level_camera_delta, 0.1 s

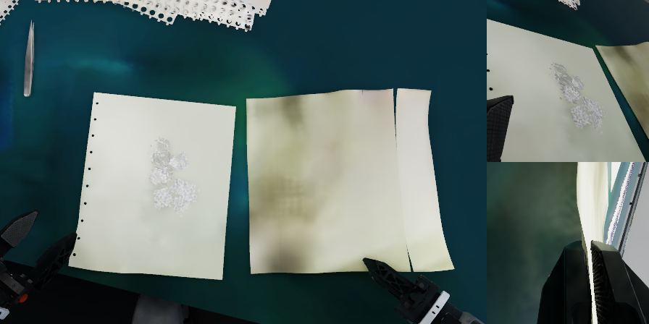R 226 651 -22, -70 37 62, -31 -93 20, 3. L -212 556 27, 55 27 79, 77 -53 -35, 81. Camera 695, 6 98 20, 100 -6 0

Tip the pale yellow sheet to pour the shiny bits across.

R501509498500500502497 L500500500500500500501
